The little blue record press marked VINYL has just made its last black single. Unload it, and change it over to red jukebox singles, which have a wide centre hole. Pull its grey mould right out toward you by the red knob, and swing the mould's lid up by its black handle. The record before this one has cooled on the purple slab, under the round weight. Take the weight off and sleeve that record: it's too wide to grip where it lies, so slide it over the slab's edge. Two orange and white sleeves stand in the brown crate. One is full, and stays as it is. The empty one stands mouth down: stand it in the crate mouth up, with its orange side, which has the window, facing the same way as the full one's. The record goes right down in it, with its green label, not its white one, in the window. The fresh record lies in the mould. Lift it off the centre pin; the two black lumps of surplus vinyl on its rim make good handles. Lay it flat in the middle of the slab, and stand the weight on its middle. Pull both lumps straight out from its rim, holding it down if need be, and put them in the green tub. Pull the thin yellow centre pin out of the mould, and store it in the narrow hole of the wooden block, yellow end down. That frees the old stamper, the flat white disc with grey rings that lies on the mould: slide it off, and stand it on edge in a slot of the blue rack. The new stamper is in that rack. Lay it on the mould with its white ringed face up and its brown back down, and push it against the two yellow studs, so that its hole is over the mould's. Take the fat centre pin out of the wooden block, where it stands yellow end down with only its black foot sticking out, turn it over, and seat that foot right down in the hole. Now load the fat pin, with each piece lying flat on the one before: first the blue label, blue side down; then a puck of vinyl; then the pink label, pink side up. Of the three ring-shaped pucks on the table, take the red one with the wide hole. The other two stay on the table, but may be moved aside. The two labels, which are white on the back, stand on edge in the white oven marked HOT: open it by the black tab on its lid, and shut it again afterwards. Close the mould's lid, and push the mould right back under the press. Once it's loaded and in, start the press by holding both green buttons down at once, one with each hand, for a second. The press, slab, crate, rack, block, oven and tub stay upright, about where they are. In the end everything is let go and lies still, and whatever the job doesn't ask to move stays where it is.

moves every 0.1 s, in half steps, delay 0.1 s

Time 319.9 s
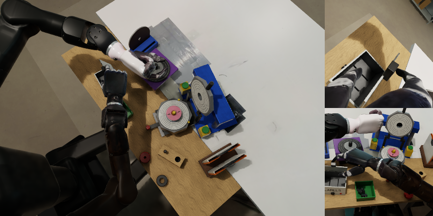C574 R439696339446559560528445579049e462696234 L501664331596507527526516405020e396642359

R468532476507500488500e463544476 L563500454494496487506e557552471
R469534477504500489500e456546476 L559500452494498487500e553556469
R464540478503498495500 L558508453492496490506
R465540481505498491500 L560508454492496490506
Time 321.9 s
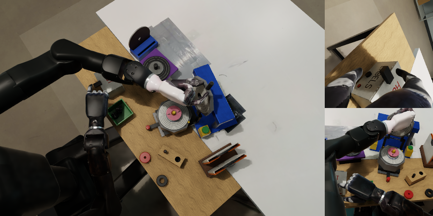C574 R426709324462560570511427568049e446713217 L529663312593492536536500407028e420661339

R509502431e477526437 Le499516495
R505502429 Le499516495
R504508423
R509508419
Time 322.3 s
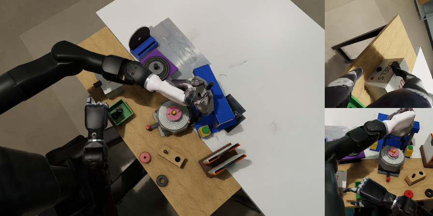C574 R427708312462560570511427568048e445716206 L529663311593492536536500407028e420663339

R508512424
R508516424e482510424
R508514424e481508423
R506514427
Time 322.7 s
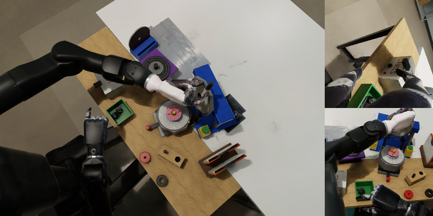C574 R428708300462560571511427568048e444717196 L529663312593492536536500407028e420663339

R505514452
R505514461
R504510463
R502510462 Le499512497
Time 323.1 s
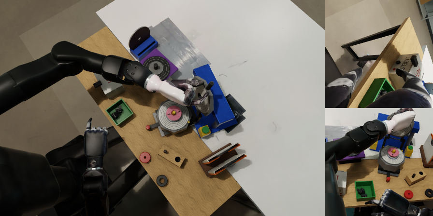C574 R428710291463561570511428568048e442718185 L529663312593492536536500407028e420663338

R503510467 Le500512496
R502508473
R502506478
R501506479
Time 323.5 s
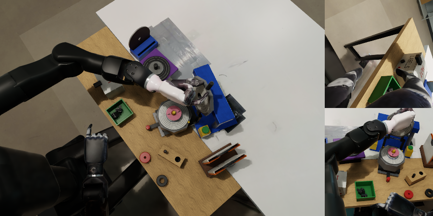C574 R428711286463561570511428569048e441717180 L529663312593492536536500407028e420664338

R502504480
R502504480
R502504485
R501504491
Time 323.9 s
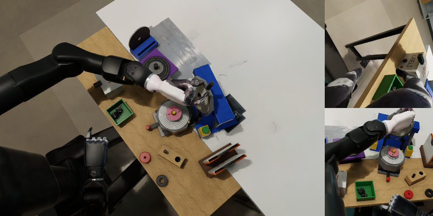C574 R429712283463561570511428569048e441716177 L529663312593492536536500407028e420664338

R500500496
hold
hold
hold
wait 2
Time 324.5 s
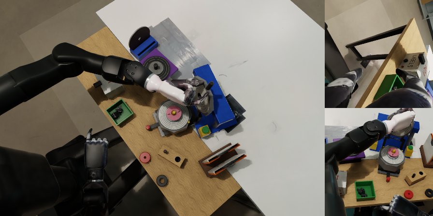C574 R429712283463561570511428569048e441716176 L529663312593492536536500407029e421664338

hold
L511500504
L521498508
L528496512
L529488510
L523490509
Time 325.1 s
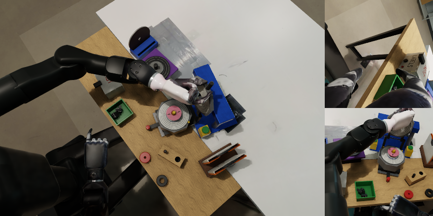C574 R429711283463561570511428569048e441716176 L533664313593493535536502407029e423664335

L516490505
L508492502
L503492499
L500492500499500497477
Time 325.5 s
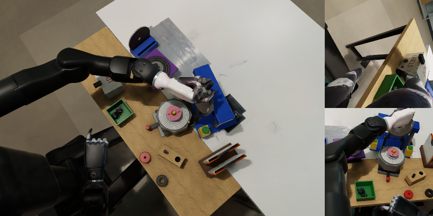C574 R429711283463561570511428569048e441716176 L535664314593492536536502407029e425663333

L502492501499500497477
L501494503499500497490
L499494497
L499492497
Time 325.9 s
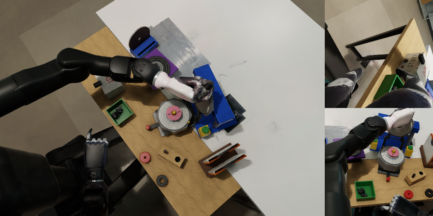C574 R429711283463561570511428569048e441716176 L535664314593492536536501407011e425663333

L500494500
L471494490499500502500
L445492479
L453494477
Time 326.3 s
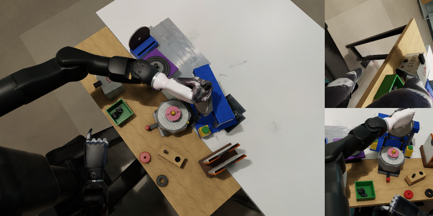C574 R429712283463561570511428569048e441716176 L531663313592493537538501407011e422664336

L451500480499504502500
L439504477498502503500
L452504476
L451512477500502504500e467522520
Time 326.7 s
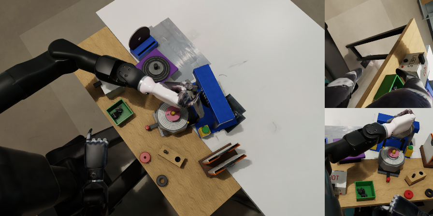C574 R429712283463561570511428569048e441716176 L522664309593495536536500407010e415666343

L442518477e462528521
L454514479
L455526482498504503500
L445534479499502506500
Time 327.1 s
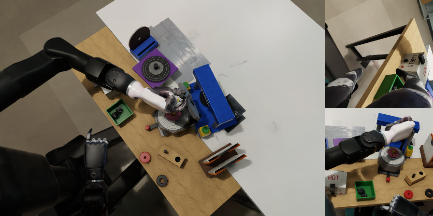C574 R429712283463561570511428569048e441716176 L514666306593497537537500407010e409669346

L457528479
L459536483500502504500
L453546481500500504500
L462540482
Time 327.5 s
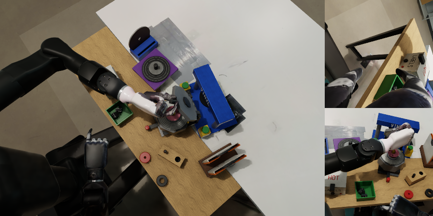C574 R429712283463561570511428569048e441716176 L505671303593498537537499407009e405673348

L463548485500502507500
L458560484500500507500
L464552486500502507500
L468562488499502509500
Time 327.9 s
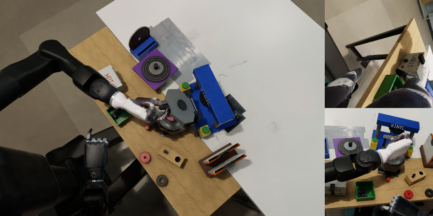C574 R429712283463561570511428569048e441716176 L499677300593500536536499407009e400677348

L464570486499500509500
L472562488500500507500
L474568489501500510500
L476574490500500507500
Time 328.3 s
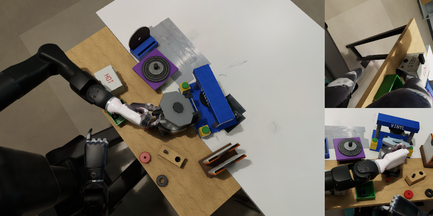C574 R429712283463561570511428569048e441716176 L494686299593503536536500407009e396682348

L482558491499500506500
L485564491499502509500
L486570492500502507500
L488566493
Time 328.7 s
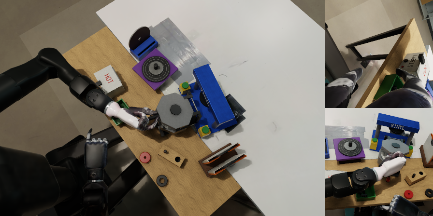C574 R429712283463561570511428569048e441716176 L492696298593505536536499407009e393687346

L490556494499500506500
L495538497
L497536498
L524528507
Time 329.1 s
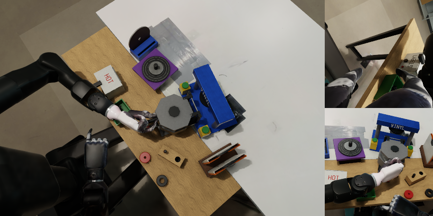C574 R429712283463561570511428569048e441716176 L491703297593507536536499407009e393690344

L551518519
L548514517
L551512519
L559512522
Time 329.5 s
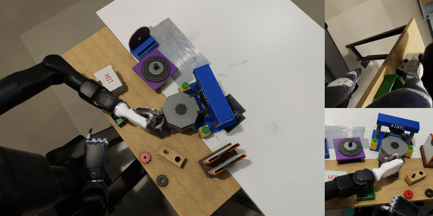C574 R429712283463561570511428569048e441716176 L499704300593506535535498406009e397690341

L548512517501498505500
L547510514
L547512514e531504472
L549512515e532506470
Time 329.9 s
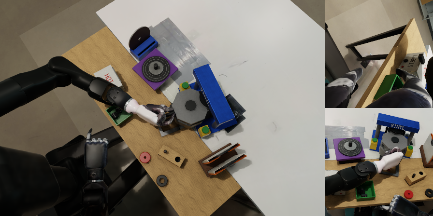C574 R429712283463561570511428569048e441716176 L510704304593507536536499407009e403689338

L528510508
L522512506
L522512506
L524514507
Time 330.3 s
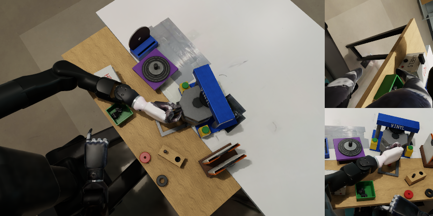C574 R429712283463561570511428569048e441716176 L514704306593507536536499407009e407689335

L520512505
L517512503
L515512502
L513512501e509510482
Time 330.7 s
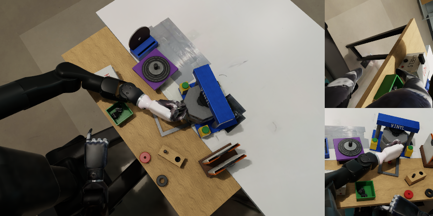C574 R429712283463561570511428569048e441716176 L519704308593506536536499407009e411688332

L512512503e509510482
L509512501
L504512500
L501512498
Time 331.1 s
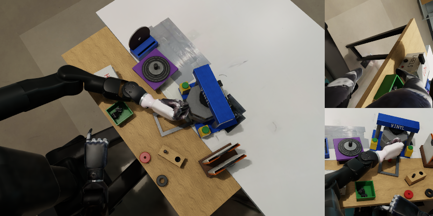C574 R429712283463561570511428569048e441716176 L521703309593507536536498407009e412688330

L499512497
L499512497
L499512497
L498512496
L498512496
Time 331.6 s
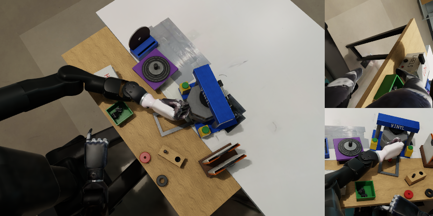C574 R429712283463561570511428569048e441716176 L521703309593507536536499407009e413688330

L498510496
L503510499
L506508501
L509508501
L509508501
L511508502
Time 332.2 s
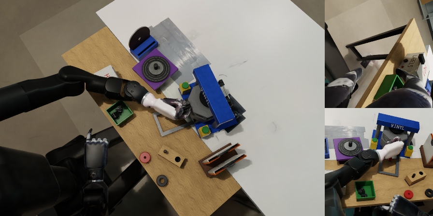C574 R429712283463561570511428569048e441716176 L523704309593507536536500407009e414687329

L511506502
L509506501
L509506501e508506484
L509506501e509508482
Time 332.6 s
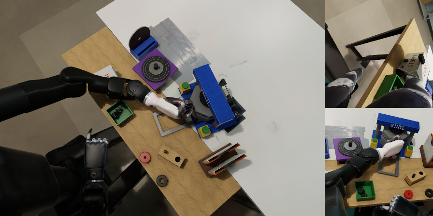C574 R429712283463561570511428569048e441716176 L525704310593507536536500407009e416687327

L511504502
L511504502
L512504503
L500500500500500500500
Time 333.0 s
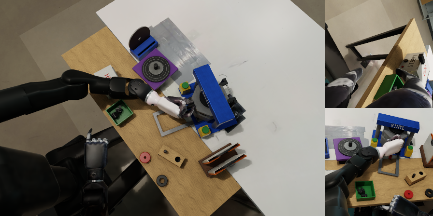C574 R429712283463561570511428569048e441716176 L526704311594506534534499406009e417687326

L500500500500500500500
L500498500
hold
hold
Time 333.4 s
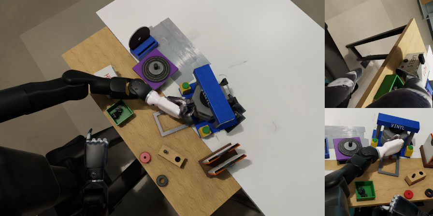C574 R429712283463561570511428569048e442716176 L526704311594507534535499406009e418687325

R529500501498506492494 L499498502500500500529
R561500504496510484494 L499498502500500500529
R579498505496514476500 L500498504500498500515
R582498507496514476495 L475490506497494501500
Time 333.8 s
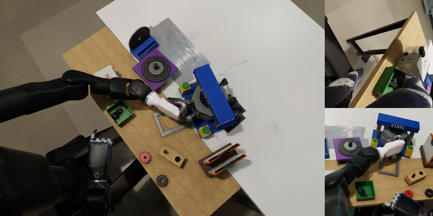C574 R437711283472565570509429570042e445715176 L526704309594507532532500405028e416688327

R578498507497512477494 L452484499495492501500
R580498506496514476500 L434480489495496501500
R580498506496514476495 L441474497489490503491
R582496507496512476494 L450464505484486504491e452520525
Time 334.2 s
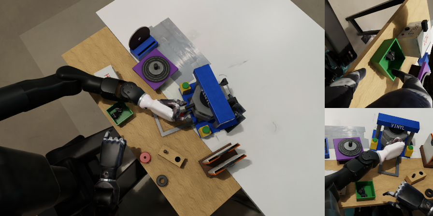C574 R451711284488570570505430571033e451712177 L517701307592512538539497408028e409691332

R582496507496512476500 L457458509481484505500
R583496505496512476495 L473470521481482505491
R580498506497512477495 L489486531481482505491
R580498506497512477500 L499496537480482507500
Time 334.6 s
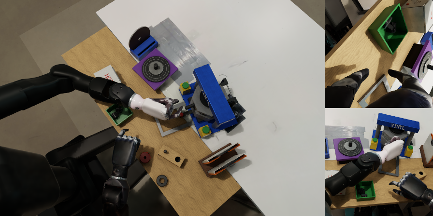C574 R467711285504573569501431573024e457709178 L512698311585522547551488415016e403693334

R578496507494512478494 L502500539480482507495
R579494508494512478494 L505500538481482505495
R579494508496512479500 L507502539481482505500
R580496506496512479495 L518514544483484506496
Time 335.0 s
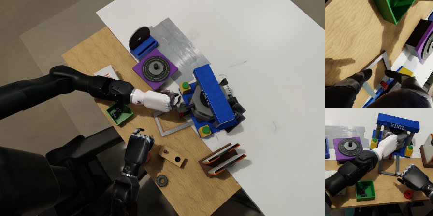C574 R482711286520573565498434575018e462706180 L512699319577533554562481424007e403694333

R578494507496510479494 L531524549483484506500
R578494507494510478500 L538530553483484506500
R551494505497506486500 L526508530488490500500
R550494506497506486500 L527506528492492498500
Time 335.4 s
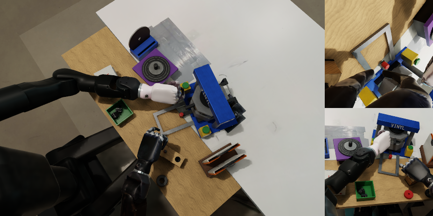C574 R495711286533572561496437577012e466704182 L517707329568544558571479433000e407694330

R563496507496508484500 L534514537489492498500
R576496508495510481500 L539524547487488502500
R579494508495510481491 L527506528491492499500
R579492508495510481491 L515488507
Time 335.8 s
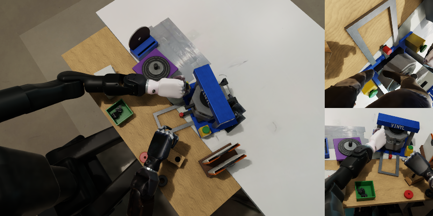C574 R508711287544570556494440580000e470701185 L522713336563549560576477439000e412692327

R579492508495510481500 L507480497
R578492510494510483500 L505484499
R578492510494510483500 L504486500
R570490512496508484500 L503484499
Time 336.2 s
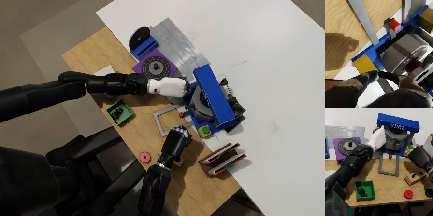C574 R523711287556566549493445583000e474698189 L523712335564549559575476439000e413691327

R547490512497506489500 L503488499
R535492512498504492500 L502494501
R532496510498504492500 L501496503
R532496510497504493500
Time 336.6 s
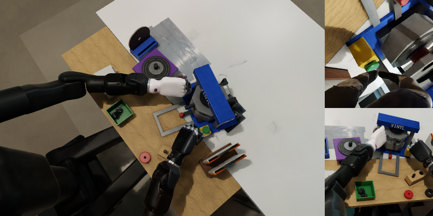C574 R532710288563564545493447585000e477695193 L523711335565548559575475439000e413691327

R524496510497502493500
R518494509499500495500
R515498507499500495500
R515498507
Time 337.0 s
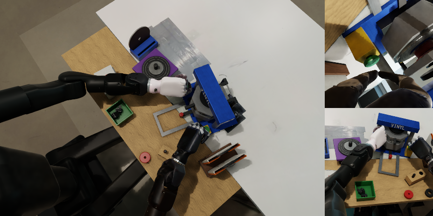C574 R537710288565562543493449586000e478694196 L523711335565548559575475439000e413691327

R512498507499502497500
R512498507499502497500e498502515
R509498508
R503500507
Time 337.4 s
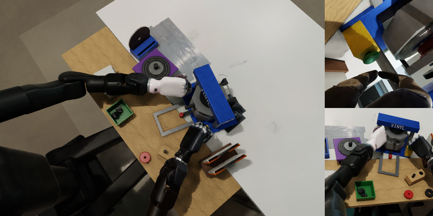C574 R540710289567562541493449586000e478694197 L523711335565548559575475439000e413691327

R499500506
R497498505
R498498503
R498500503
R500500504
R498500503
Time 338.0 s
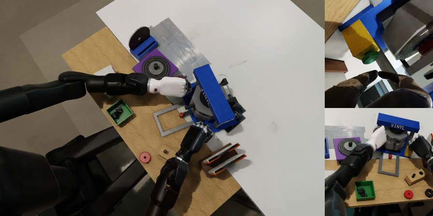C574 R540710289567562542493449586000e478694198 L523711335565548559575475439000e413691327

hold
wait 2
R499514502 L500508500
R500530504499500497500 L500518500
R499534502 L499526502
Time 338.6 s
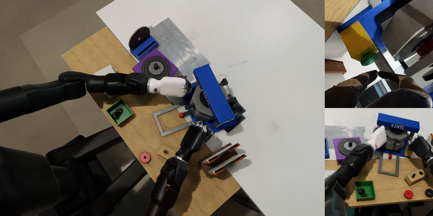C574 R540711290568560542492449586000e478694198 L523711336565548559574474439000e414691326

R495532497 L501528498501500503500
R493526496 L499526497
R496526495 L497524498
R497530493 L495522497
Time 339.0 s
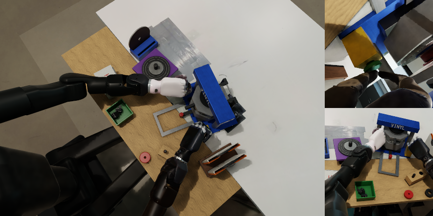C574 R540714290568559543491449585000e476696199 L523714336565548559575473439000e414692325

R495530492 L495526497
R495528492 L495526497
R495528492e485516502 L494528499
R495526492495500504500e485516502 L492530498
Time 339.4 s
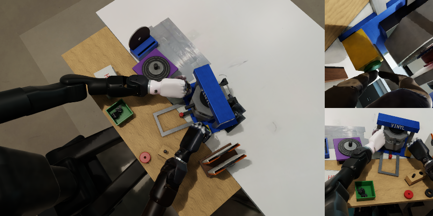C574 R540715290569558544490448585000e475697200 L523716336566547559574472439000e414692324

R495528492496502507500 L492530498
R495528492497502505500 L492530498
R495526492495502504500 L492528498501498505500
R495524492495500504500 L492528498501500505500
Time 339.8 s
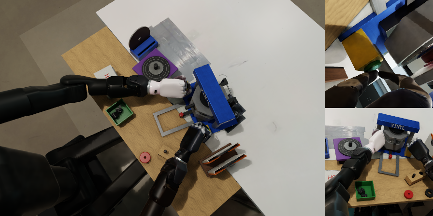C574 R540715290569558544491447584000e474698200 L523716336567546559574471439000e414692324

R495526492495500504500 L492528498500500507500
R495526492495500504500 L492528498500500507500
R495524492495500504500 L492526498500500507500
R495526492495500504500 L492526498500500507500
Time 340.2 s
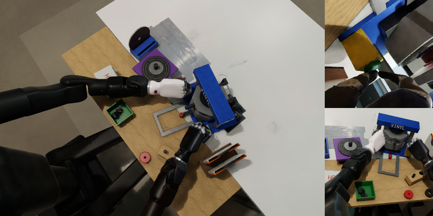C574 R540715290569558544491447584000e474698200 L523716336567545559574471439000e414692324

R495526492495500504500 L492526498500500507500
R495526492494500506500 L492526498500500507500
R495524492494500506500 L492526498500500507500
R495524492494500506500 L492528498500500507500
R495526492495502504500 L492528498500500507500
R495526492495502504500 L492526498500500507500
R497526493495500504500 L492526498500500507500
R495526492494500506500 L492526498500500507500
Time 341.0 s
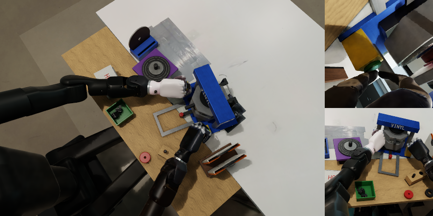C574 R540715290569557544491447584000e474698200 L523716336567545559574471439000e414692324

R495526492494500506500 L492526498500500507500
R495526492494500506500 L493526496500500507500
R495524492494500506500 L493526496500500507500
R496512495494500506500 L495514497500500507500
R498498496495500504500 L497500498500500507500
R499486497 L498488496500500507500
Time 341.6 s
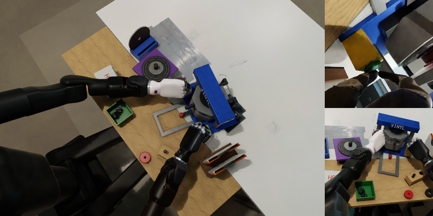C574 R539715290568559543491448585000e475697200 L523716336566547559574473439000e414692324

R500474500 L499474497
R496458488500500500514 L488460493502502501514
R489448475500500500508 L473450495501502498508
R478436447501500498517 L445440495501500498517
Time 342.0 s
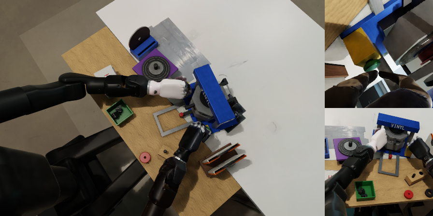C574 R537710289566562542492450586004e476696196 L521710333565548559574475438005e410693328

R472432425501502498516 L422438493501500498515
R469432412499502497516 L413434490501500498516
R467434408499502497510 L410436490501500498510
R483458439500502496506 L445458495501500498506e458490540
